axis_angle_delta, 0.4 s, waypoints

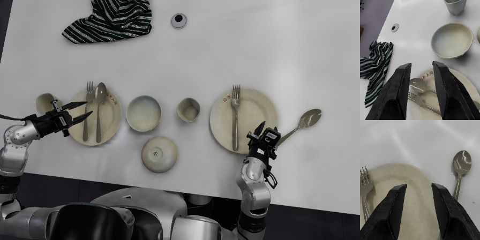R 248 -310 82, 76 -35 -54, -47 -88 -10, 28. L 277 179 190, 51 -62 -60, -85 -28 -44, 23. Camera 145 -202 850, 15 18 -97, 4 -98 -18

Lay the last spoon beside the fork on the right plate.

right position: -2.1 -5.8 -3.2; rotation: 0.31 0.27 -0.91 22.0; gripper: 2.9
left position: 0.0 0.1 0.0; rotation: -0.52 -0.22 0.83 0.4; gripper: 2.4
